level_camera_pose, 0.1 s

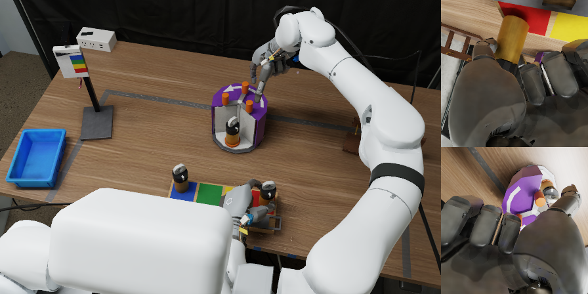R 115 856 812, -6 95 -31, 0 -31 -95, 94, tips -35 -103 244, -33 -217 244, -3 -139 141, 17 -141 135, 35 -148 125. L 128 1015 557, 62 70 36, -50 0 87, 37, tips -62 142 224, -62 192 226, -30 149 127, -9 151 124, 10 157 116. Camera 1093, 0 81 58, 100 0 0
R529714453494595469500469405094t500500500i500500500m500500500r500500500l500500500 L532754389562570536450500587037t500500500i500500500m500500500r500500500l500500500

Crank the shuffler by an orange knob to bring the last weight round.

R529714453494595469500469405095i500501500 L532756390562570536450499587000
